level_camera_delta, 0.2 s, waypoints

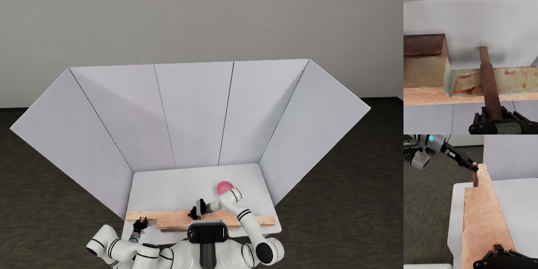R -78 1264 355, -72 70 -2, -3 0 100, 0. L -392 1236 317, -2 57 82, -100 0 -2, 30. Camera 1421, 0 75 66, 100 -1 0

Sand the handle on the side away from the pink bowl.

R503503499500500499500 L515502498500500500470
